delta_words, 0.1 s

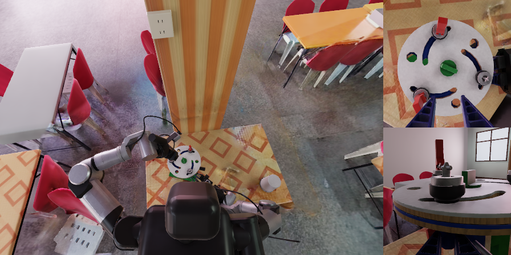R -28 1111 272, -79 -17 59, 60 -1 80, 16. L -105 935 338, 39 90 21, 71 -15 -69, 31. Camera 1314, -2 88 48, 100 2 0

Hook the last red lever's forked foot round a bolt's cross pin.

R right 0 tipaway 0 close 16 L left 20 down 3 away 13 tipnear 2 ccw 9 tipleft 1
